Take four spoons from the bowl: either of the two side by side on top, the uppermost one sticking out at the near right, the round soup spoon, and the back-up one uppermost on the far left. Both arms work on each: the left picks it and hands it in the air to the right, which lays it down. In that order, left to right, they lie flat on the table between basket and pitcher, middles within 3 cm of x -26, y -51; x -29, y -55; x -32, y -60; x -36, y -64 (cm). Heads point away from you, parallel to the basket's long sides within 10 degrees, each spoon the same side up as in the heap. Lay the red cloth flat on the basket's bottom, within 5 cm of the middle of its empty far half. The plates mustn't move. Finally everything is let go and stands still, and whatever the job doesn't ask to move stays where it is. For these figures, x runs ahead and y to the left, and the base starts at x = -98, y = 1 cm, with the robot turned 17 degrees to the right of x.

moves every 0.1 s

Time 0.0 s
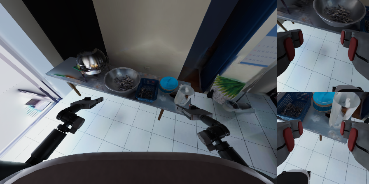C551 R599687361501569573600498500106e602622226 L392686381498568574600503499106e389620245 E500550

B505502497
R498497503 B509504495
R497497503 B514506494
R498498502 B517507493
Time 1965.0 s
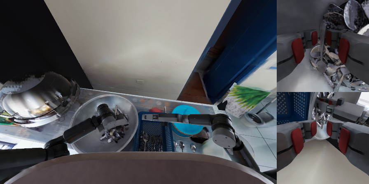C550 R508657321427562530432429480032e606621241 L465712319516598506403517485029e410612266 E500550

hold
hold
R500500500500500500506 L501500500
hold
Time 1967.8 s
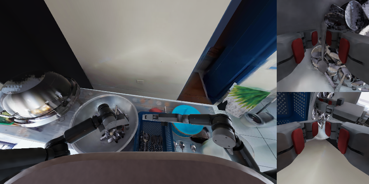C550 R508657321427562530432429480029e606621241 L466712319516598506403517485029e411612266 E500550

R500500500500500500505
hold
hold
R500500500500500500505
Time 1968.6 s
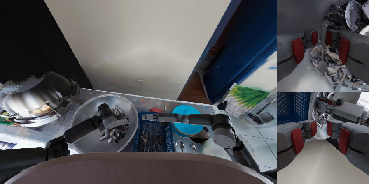C550 R508657321427562530432429480030e606621241 L466712319516598506403517485029e411612266 E500550

hold
hold
R500500500500500500505
hold
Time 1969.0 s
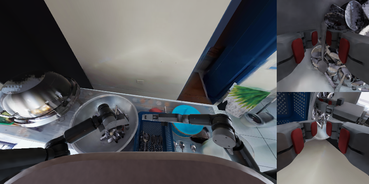C550 R508657321427562530432429480027e606621241 L466712319516598506403517485029e411612266 E500550

hold
R500500500500500500506
hold
hold
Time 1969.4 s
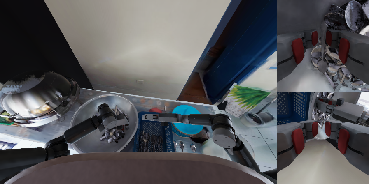C550 R508657321427562530432429480029e606621241 L466712319516598506403517485029e411612266 E500550

R500500500500500500506
hold
hold
hold
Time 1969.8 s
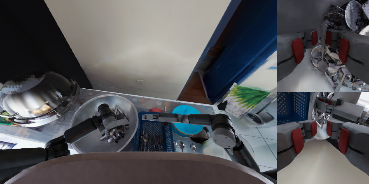C550 R508657321427562530432429480032e606621241 L466712319516598506403517485029e411612266 E500550

hold
hold
hold
R500500500500500500505
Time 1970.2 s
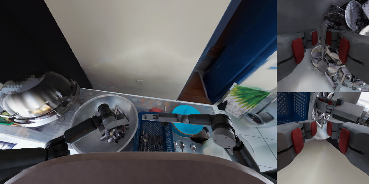C550 R508657321427562530432429480031e606621241 L466712319516598506403517485029e411612266 E500550

hold
hold
R500500500500500500506
hold
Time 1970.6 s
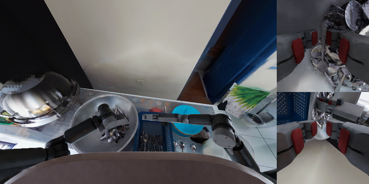C550 R508657321427562530432429480030e606621241 L466712319516598506403517485029e411612266 E500550

hold
R500500500500500500506 L500501500
hold
hold
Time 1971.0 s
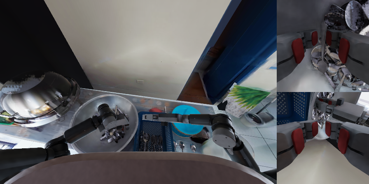C550 R508657321427562530432429480025e606621241 L466712319516598506403517485029e411612266 E500550

L500501500
L500502500
hold
hold
